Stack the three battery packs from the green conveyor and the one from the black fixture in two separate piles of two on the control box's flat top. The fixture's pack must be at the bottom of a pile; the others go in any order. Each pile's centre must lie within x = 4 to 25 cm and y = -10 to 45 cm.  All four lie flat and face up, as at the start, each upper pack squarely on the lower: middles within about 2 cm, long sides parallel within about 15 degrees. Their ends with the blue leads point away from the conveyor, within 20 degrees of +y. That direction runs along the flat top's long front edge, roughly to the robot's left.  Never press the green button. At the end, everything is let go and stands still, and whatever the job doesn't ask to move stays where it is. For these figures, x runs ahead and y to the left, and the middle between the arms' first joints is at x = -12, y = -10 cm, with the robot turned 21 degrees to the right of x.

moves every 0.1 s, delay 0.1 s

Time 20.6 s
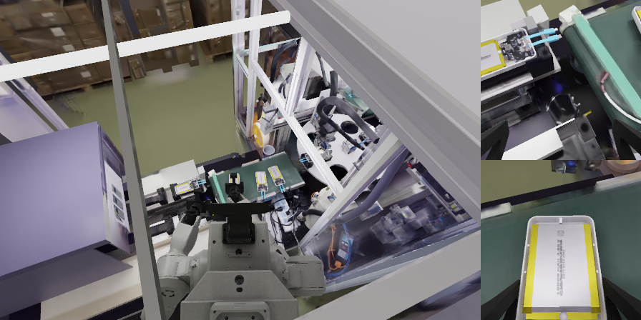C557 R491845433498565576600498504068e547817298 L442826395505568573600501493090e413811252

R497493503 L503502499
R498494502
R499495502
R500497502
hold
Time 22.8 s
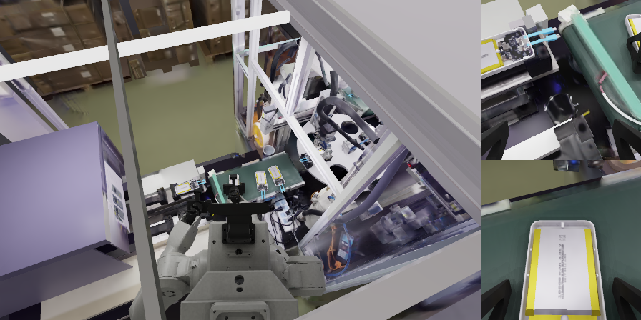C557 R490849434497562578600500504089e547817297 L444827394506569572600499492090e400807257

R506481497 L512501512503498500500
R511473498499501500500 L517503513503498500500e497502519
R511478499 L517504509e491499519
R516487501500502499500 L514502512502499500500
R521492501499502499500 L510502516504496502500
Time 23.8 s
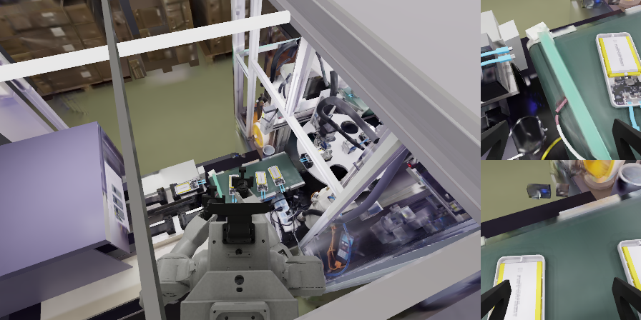C557 R505833438502561579600499498089e551817298 L463830406503562579600500496090e407812270

R529499506499503500500 L524504515504497499500
R528499506499503499500 L525506514503498499500
R527499505 L522506515502497500500
R528498506499502500500 L521505516503497500500e530508509
R529497507499503500500 L522504516504497499500e533507507
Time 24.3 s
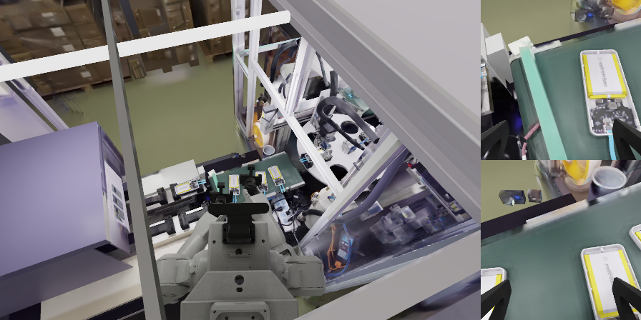C557 R519832441506562579600499493089e556817299 L474832414499556583600501500090e418816277

R528497507499503500500 L526506513503498498500
R526497507499503500500 L525509512502498499500
R527497506e517497506 L521506514503498500500
R526498506499502500500e518497506 L517504515503497500500e529503507
R520499504 L512503510e527503501
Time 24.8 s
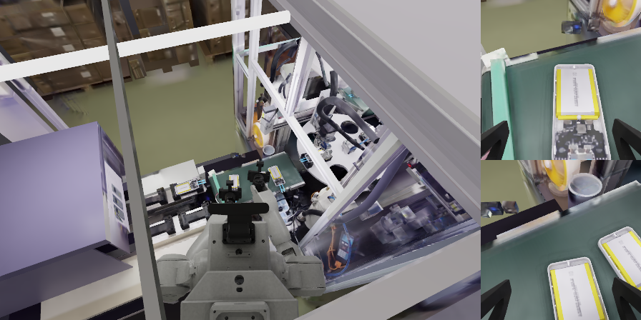C557 R532829445509562578599500488089e561816301 L486834421497551586600501503090e431818281

R516500503500502499500 L511504503
R513501502 L508506500
R511502502 L502507501500499500500
R510501502499501500500 L501505501e509501497
R512501502 L500503501e511501496
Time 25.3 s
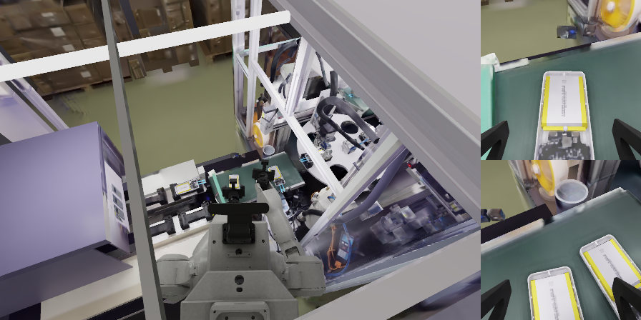C557 R539827447512561578599499486089e565816303 L490834424496549587600501504090e439819282

R506502500e509498503 L502503500
R505503499e510498503 L501505497
R509502501499501499500 L499505497
R509502501 L498505498
R506502501 L497505498
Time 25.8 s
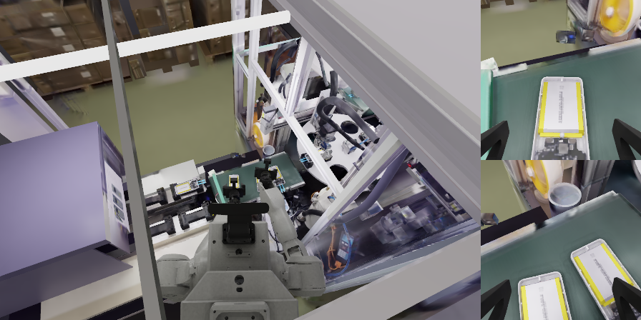C557 R542826448513561578599499485089e567815304 L491833425496548587600500505090e442819281

R505503500 L498503499e504500496
R503504499 L498502499e505500496
R502505498 L500502498
R502504498
R501504498
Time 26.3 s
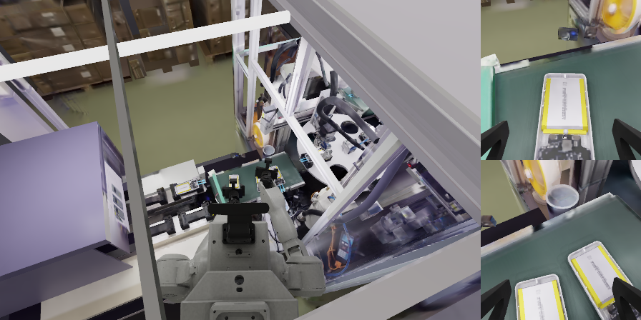C557 R543826449513561578599499484089e568815304 L490835424496549587600500505090e443819281

R501504499
R501502499
R501501500
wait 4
L500504503499500500500
L501509506498500500500
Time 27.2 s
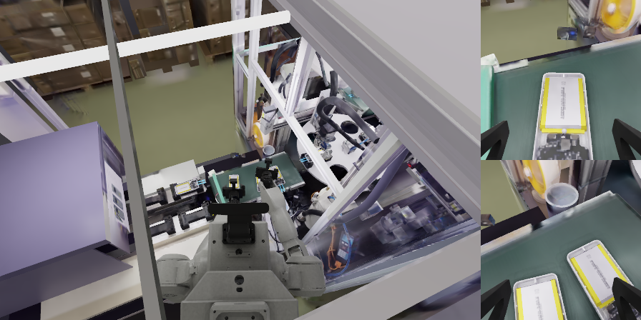C557 R544827449513561578599499484089e568815304 L490835424496549587600500505090e443819281

L501517510495500500500
L501521514494501500500
L501520516494501499500
L500520516494501500500
L500517513495501500500
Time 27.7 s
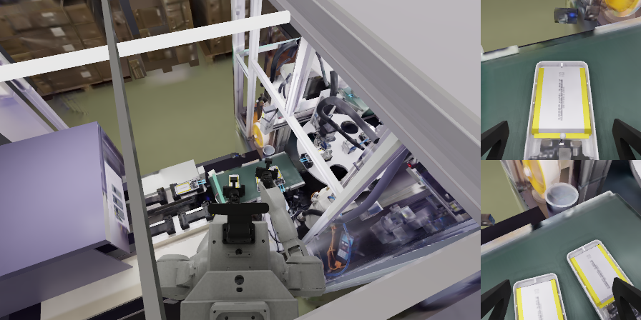C557 R544827449513561578599499484089e568815304 L490845428497557582600500503090e445819286

L501513510496501500500
L501508507
L501507506498500500500
L501505505499500499460
L500504504499500499460
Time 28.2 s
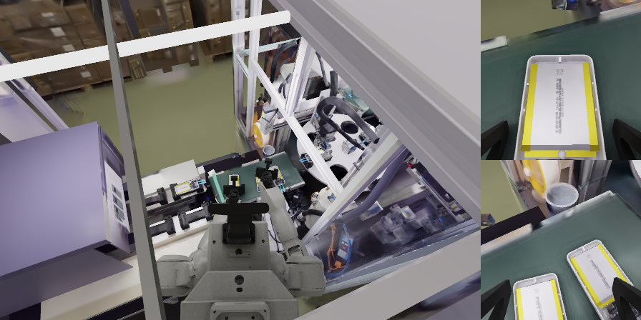C557 R544827449513561578599499484089e568815304 L491850432498561579600501502083e447818290

L500502502499500500474
L501502501499500500482
L500502500499500500482
L500502500500500500482
L500497500
L500491500
L499477498501501500490e491500502
L499464497e489500501
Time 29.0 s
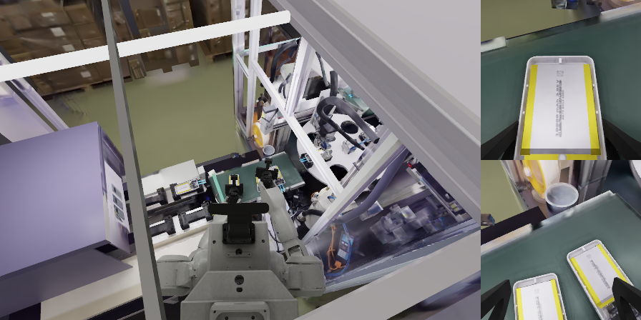C557 R544827449513561578599499484089e568815304 L491850432498563578600501502068e446818291

L493453494509505499490
L486451489514508499490
L484465487513507500490
L483483487509504501490
L493490494505503500490
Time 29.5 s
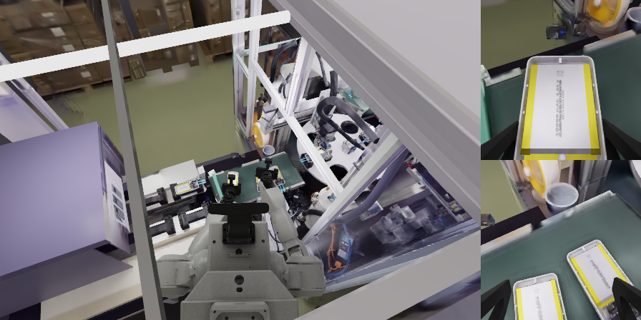C557 R544827449513561578599499484089e568815304 L487834427506553584600500492068e434818287

L501489499503502499490
L502489503503500499490
L502489503503500499490
L501490503
L501490503
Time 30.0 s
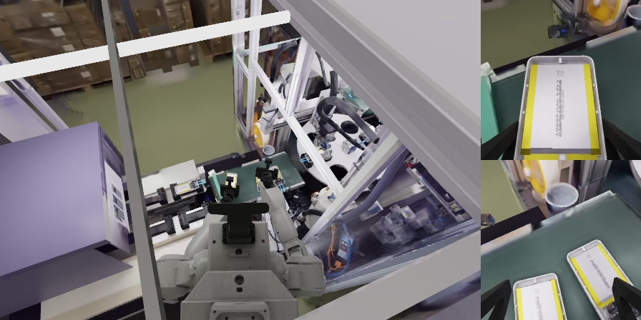C557 R544827449513561578599499484089e568815304 L486834425508552585600501490068e430818285

L501493502
L500496502
L500498501
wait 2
R493500499 L498499494
R487500498500498500500 L495499489500502500490
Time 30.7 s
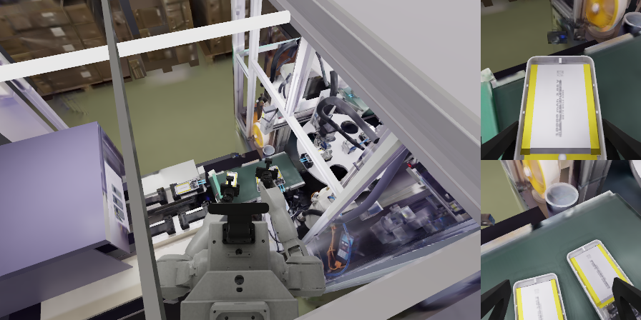C557 R544827448513561578599499484089e568815304 L487831426509550586600500490068e429818284

R475500497500496500500 L491501476500505500490
R463500496500494500500 L487505466499508501490
R458499496500493501500 L483507461499508501490
R472497498500495501500 L488506473499505501490
R474496498501496500500 L488504474499505501490
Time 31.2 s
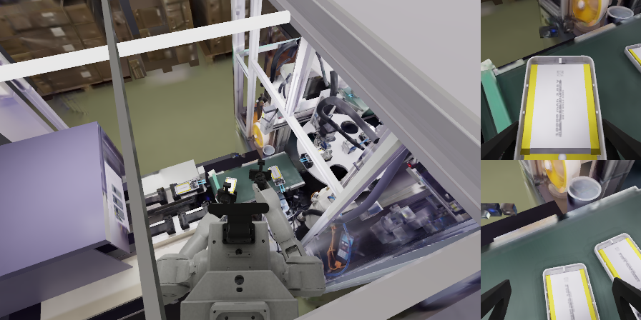C557 R531828446507562578600499491089e566815304 L483831413518549585598500480068e417815275

R468497498501495499500 L489501471499506500490
R461497497501494500500e497498507 L486500464500508500490
R471497498500495501500e500498507 L486506473499505501490
R474497499500496500500 L487508472498505501490
R472497499501496499500 L488504470499506500490
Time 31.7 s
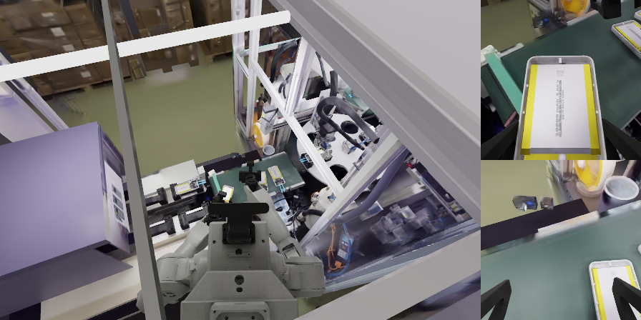C557 R515828444499562578600500501089e563815306 L478831400526550583595500470068e403810265

R463498497501494500500 L487501464499508500490
R469498496500495501500 L486507474498505501490
R471498497500495501500 L486508473498505501490
R469497498501495500500e496498509 L487505470499507500490
R463497498501494500500e495497511 L484504464499509501490
